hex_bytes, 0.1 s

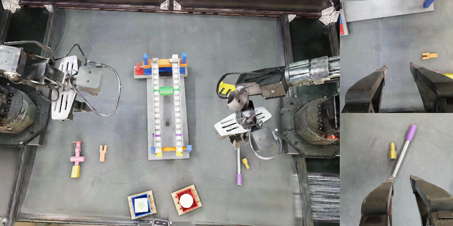R 215 716 124, 17 85 -50, -93 -4 -37, 23. L -192 611 217, 40 91 -2, -3 -1 -100, 35. Camera 784, 1 96 29, 100 -1 0

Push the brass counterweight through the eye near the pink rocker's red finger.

8127F381E8008237F5B51800800800800800800856
